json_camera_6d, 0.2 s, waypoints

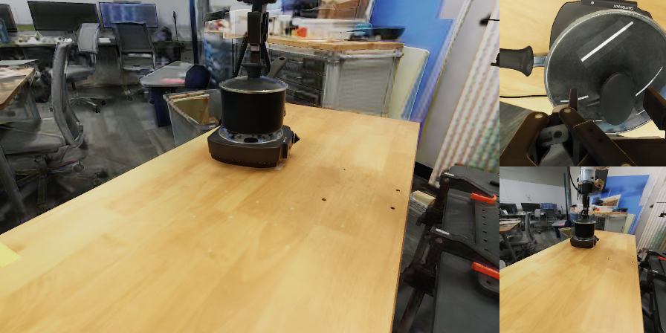R 20 -257 693, -1 88 48, -19 47 -86, 66. Camera 331, 1 -89 -45
{"arm": {"position": [0.020, -0.257, 0.693], "rotation": [0.982, 0.102, -0.157, -0.186, 0.471, -0.862], "gripper": 0.066}}

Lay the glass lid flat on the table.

{"arm": {"position": [0.009, -0.246, 0.689], "rotation": [0.987, 0.085, -0.136, -0.160, 0.443, -0.882], "gripper": 0.066}}
